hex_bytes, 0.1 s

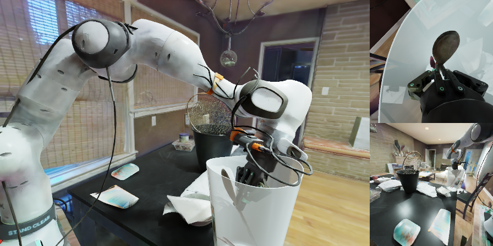R 154 311 432, -41 90 -13, -18 6 98, 15. Camera 530, 0 21 98, 100 -2 0

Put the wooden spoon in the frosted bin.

7F6801822800800800FFF
